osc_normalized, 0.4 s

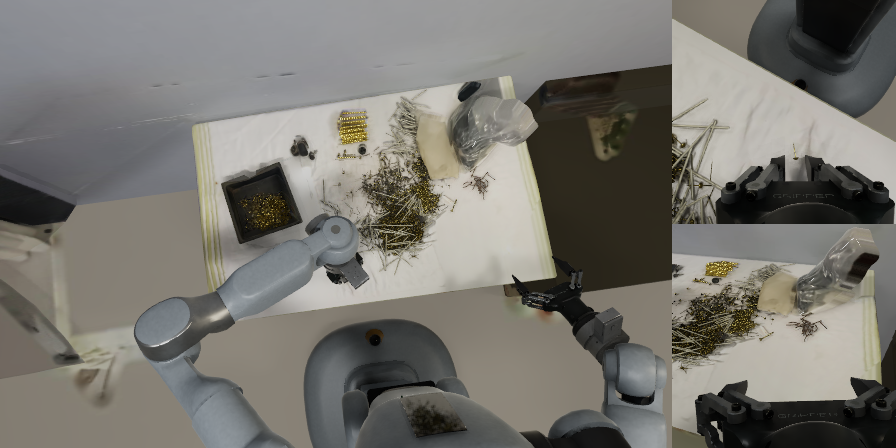R 290 -342 149, 75 22 -62, 28 -96 -1, 102. L 326 72 12, -22 -13 -97, -50 87 0, 21. Camera 276 117 1230, 16 -2 -99, -14 -99 0

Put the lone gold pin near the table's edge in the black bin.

[0.000, 0.000, 0.000, 0.000, 0.000, 0.000, -1.00, -0.002, -0.007, -0.006, -0.004, 0.002, 0.001, 0.61]
